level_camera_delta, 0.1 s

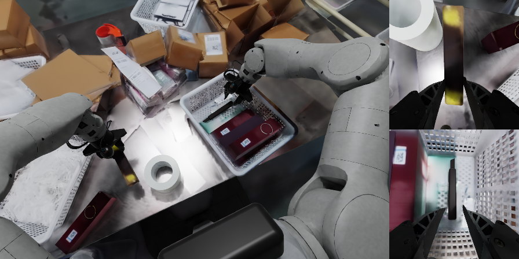R 152 746 453, -28 96 -8, -59 -10 80, 43. L -288 711 198, 12 98 -17, -83 0 -56, 36. Camera 808, 0 92 39, 100 0 0

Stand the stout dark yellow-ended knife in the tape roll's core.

R500500500500500500501 L499498500500500500464
